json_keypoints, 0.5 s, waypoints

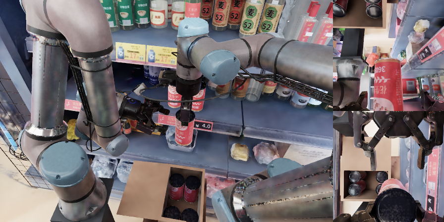R 221 -28 -151, -1 0 -100, 100 -8 -1, 66. L 234 34 -193, -5 -94 -34, 100 -5 0, 88. Camera -328 -6 373, 74 6 -67, 8 -100 0
{"right": {"points": [222.0, -28.0, -31.3, 178.5, -24.8, -151.1, 264.1, -31.9, -151.5]}, "left": {"points": [240.2, 147.3, -152.4, 288.1, 31.7, -192.8, 180.6, 37.2, -192.8]}}

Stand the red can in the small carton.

{"right": {"points": [109.8, -56.3, -160.9, 86.6, -54.6, -280.8, 132.1, -58.5, -281.0]}, "left": {"points": [362.1, 202.0, -171.9, 444.6, 108.4, -213.4, 341.2, 78.8, -212.6]}}
